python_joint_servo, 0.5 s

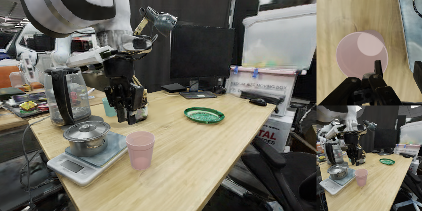R joints -13 6 -8 -145 -15 151 6, 424 -184 121, -4 -15 -99, 24 96 -15, 42. Camera 111 -432 293, 85 42 -32, 44 -90 2
arm.servo_j([-0.229, 0.104, -0.140, -2.532, -0.266, 2.634, 0.112])
arm.gripper.move(0.042)

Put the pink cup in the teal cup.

arm.servo_j([-0.243, 0.200, -0.152, -2.516, -0.278, 2.721, 0.106])
